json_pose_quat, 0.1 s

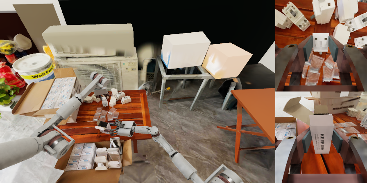R 551 195 63, 27 90 -34, 96 -28 0, 39. L 784 253 82, 34 6 -94, 20 -98 1, 32. Base. Camera 115 0 818, 71 0 -70, 0 -100 0
{"right": {"position": [0.551, 0.195, 0.063], "rotation": [0.343, -0.656, -0.491, -0.459], "gripper": 0.039}, "left": {"position": [0.784, 0.253, 0.082], "rotation": [0.014, -0.979, -0.101, -0.174], "gripper": 0.032}, "base": [0.000, 0.000, 0.000]}

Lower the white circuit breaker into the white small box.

{"right": {"rotation": [0.344, -0.656, -0.490, -0.460], "gripper": 0.035}, "left": {"position": [0.782, 0.254, 0.094], "rotation": [0.018, -0.980, -0.102, -0.172], "gripper": 0.021}}
